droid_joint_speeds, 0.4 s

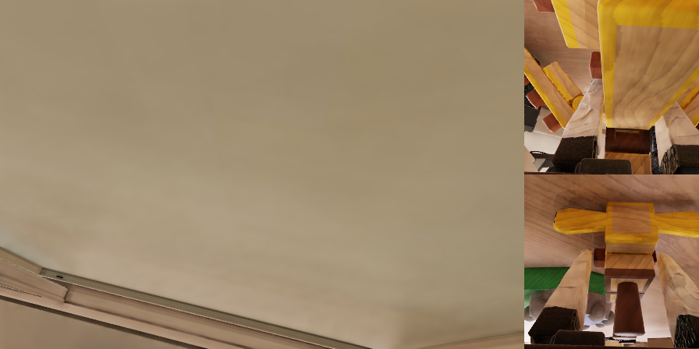R joints 32 126 -80 -9 -7 71, 228 -70 36, -21 28 -94, -80 -60 0, 49. L joints 6 84 -49 9 -31 -75, 236 273 210, -26 -43 -87, 96 -23 -17, 31. Camera 521 97 952, -45 -9 -89, -19 98 0

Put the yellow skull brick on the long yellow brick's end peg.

[-0.01, 0.06, -0.09, 0.04, 0.01, 0.01, 0.92, 0.00, 0.00, 0.00, 0.00, 0.00, 0.00, 1.00]
